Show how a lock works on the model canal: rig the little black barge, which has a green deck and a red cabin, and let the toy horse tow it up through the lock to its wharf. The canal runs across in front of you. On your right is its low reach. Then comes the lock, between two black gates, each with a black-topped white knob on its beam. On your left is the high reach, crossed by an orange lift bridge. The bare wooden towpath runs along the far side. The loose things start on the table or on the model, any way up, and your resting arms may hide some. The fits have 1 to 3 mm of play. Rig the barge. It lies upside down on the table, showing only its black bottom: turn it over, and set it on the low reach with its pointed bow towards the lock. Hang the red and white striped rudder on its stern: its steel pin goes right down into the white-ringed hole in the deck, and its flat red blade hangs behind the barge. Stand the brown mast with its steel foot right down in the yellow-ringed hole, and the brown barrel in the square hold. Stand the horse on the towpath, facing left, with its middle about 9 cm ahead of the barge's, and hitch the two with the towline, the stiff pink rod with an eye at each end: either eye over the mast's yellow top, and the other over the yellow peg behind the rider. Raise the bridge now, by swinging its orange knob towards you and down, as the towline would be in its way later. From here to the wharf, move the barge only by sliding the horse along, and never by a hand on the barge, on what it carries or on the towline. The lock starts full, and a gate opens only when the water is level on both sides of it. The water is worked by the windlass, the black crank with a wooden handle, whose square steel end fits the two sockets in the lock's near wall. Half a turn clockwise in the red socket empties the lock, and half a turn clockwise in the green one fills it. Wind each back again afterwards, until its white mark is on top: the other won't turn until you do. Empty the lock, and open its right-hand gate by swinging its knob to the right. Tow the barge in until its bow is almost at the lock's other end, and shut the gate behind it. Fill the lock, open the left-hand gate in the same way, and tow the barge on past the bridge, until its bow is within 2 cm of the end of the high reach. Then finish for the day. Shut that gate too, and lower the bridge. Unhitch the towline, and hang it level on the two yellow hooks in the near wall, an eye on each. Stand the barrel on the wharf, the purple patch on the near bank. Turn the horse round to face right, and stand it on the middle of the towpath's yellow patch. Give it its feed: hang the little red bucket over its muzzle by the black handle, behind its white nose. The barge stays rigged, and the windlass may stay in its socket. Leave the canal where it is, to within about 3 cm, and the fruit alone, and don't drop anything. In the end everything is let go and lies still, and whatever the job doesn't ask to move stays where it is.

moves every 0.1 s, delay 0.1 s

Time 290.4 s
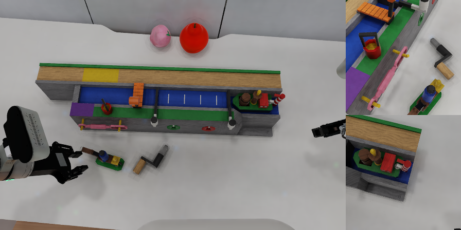C568 R579653302495598521597500525038e612540253 L445671292545586522544500410031e385561244

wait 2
L508502504
L515504507
L521503512
L521503513
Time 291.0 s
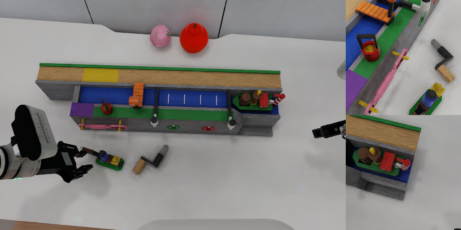C568 R579653302495598520597500525038e612540253 L449673293545587522546499411031e387562248

L517508511
L513514509
L510515505
L510513505
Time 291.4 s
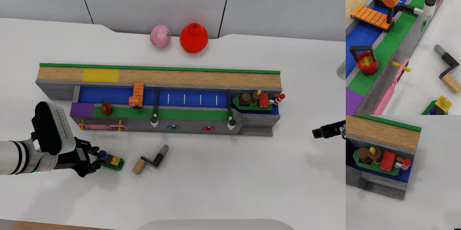C568 R579653302495598520597500525038e613540253 L455678296545586522545500410031e390565254

L507509504
L505506502
L502503502
hold
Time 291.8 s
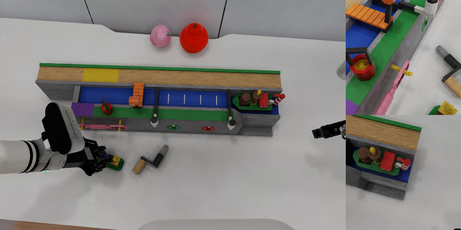C568 R579653302495598520597500525038e613540253 L457680297545586522544500410031e391568256

hold
hold
L500501500500499500477
L500500500500499500477
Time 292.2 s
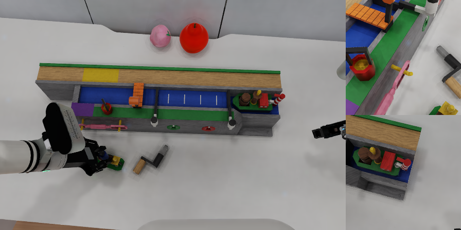C568 R579653302495598520597500525038e613540253 L456681297545586523545500411021e391568256

L501499501500501500487
L500499501500500500492
L499501499499498500492
L500501498500500500492
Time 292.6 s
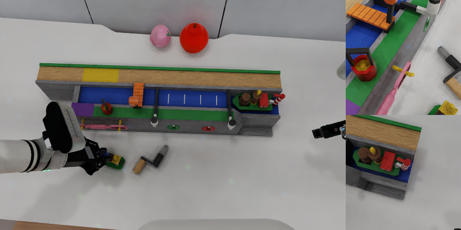C568 R579653302495598520597500525038e613540253 L457681297545587522545499411017e392568257

hold
hold
hold
hold
